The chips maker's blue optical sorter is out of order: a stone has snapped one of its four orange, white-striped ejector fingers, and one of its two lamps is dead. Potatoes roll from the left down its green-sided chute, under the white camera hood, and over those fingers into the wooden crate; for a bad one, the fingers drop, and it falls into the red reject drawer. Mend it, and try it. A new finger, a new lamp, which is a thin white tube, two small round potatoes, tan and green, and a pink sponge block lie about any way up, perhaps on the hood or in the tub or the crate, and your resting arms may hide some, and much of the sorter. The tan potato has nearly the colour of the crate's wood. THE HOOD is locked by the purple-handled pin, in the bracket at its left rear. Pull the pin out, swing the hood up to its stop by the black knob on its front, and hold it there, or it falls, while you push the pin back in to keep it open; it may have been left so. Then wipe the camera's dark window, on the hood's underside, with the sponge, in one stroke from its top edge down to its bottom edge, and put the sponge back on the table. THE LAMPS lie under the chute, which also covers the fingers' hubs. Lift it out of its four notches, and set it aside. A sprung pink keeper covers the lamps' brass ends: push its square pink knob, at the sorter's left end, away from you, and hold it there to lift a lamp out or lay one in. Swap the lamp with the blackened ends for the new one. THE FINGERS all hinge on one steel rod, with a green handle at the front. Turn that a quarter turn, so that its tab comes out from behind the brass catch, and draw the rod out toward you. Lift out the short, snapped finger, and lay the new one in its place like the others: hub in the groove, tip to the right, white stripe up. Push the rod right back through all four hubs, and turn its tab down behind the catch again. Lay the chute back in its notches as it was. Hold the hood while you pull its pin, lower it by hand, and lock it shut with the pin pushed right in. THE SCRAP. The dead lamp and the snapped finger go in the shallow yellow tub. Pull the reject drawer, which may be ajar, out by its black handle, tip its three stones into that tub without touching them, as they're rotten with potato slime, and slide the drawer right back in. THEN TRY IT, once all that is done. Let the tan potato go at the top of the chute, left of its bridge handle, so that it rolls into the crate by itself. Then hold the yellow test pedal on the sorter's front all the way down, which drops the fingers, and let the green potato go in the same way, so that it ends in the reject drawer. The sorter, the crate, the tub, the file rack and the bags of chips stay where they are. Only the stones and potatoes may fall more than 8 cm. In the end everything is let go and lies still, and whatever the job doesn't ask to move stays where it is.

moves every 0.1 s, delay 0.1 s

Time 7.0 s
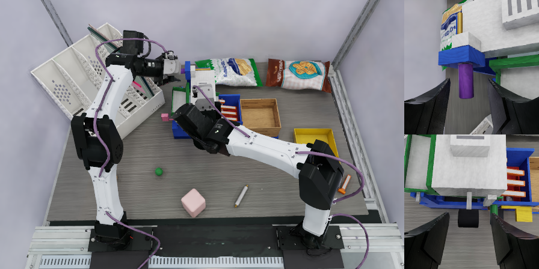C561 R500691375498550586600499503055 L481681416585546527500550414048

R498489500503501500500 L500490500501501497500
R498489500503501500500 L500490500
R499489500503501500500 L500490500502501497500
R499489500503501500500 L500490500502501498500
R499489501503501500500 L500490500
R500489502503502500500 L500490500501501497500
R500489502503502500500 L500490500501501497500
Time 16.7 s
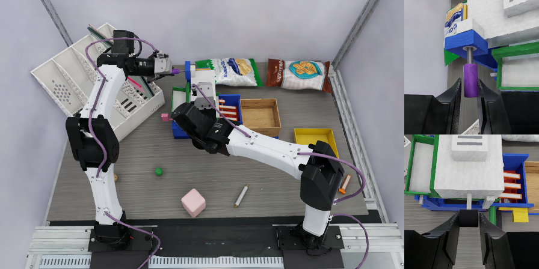C561 R500685375499546589600500501024 L476680416586542528503550414018

R501437502512501504490 L502500501
R499432505513501505490 L502499501
R500437512513502504490 L502500501
R500443518513502502490 L502499501
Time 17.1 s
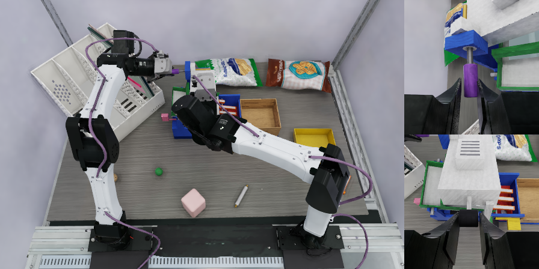C561 R500671377499537593600500501024 L476680416586542528503551414018

R500442523513502502490 L502499501
R500442527513502502490 L503499501
R498443531513500503490 L502499501
R495445534513498503490 L502499501
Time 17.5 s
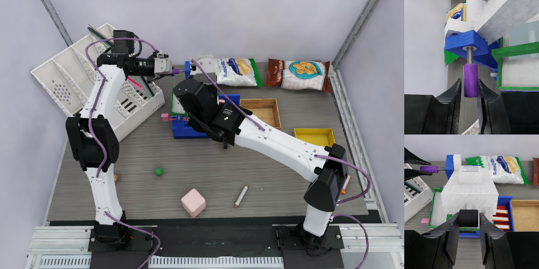C561 R500657383499528596600500501024 L476680416586542528503551414018

R495448538514498503490 L502499502
R495449541514498503490 L502500501
R495455542514498503490 L502499501
R495459542513498503490 L502499501
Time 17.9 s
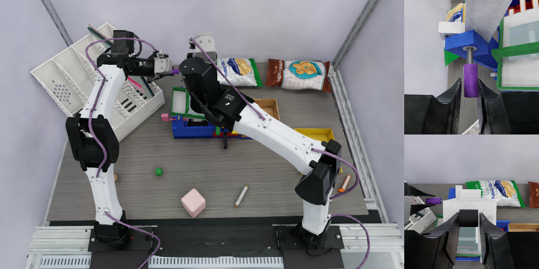C561 R499644396499515599600500501024 L476680416586542528503551414018

R496466537512498503490 L502499501
R496472531510498503490 L502499501
R496477524509498503490 L502499501
R496480518508498503490 L502500501
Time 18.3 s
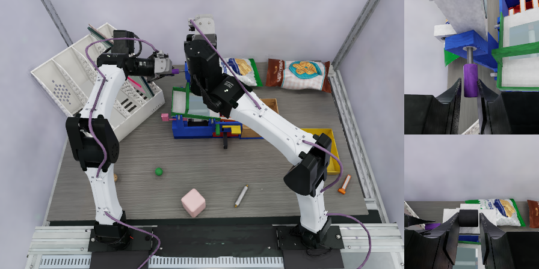C561 R499638405499508600600500501024 L476680416586542528503551414018

R497484515506498502490 L502499501
R497486513504498501490 L502500501
R498488513503498501490 L502500501
R498490513503498500490 L502500501
